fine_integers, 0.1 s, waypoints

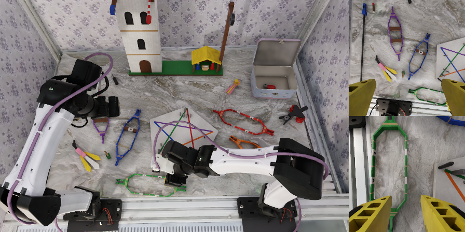R 112 39 54, 6 51 -86, 99 -12 0, 40. L 256 253 260, 37 4 -93, 11 -99 0, 93. Camera -152 2 953, 49 1 -87, -1 -100 -2
11166,3906,5365,-20422,-18136,-5605,4045,25581,25258,26002,-30599,-1715,-5918,9300

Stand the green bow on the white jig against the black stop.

11409,4965,3638,-20699,-18010,-5620,3979,25579,25264,25977,-30595,-1724,-5868,9300
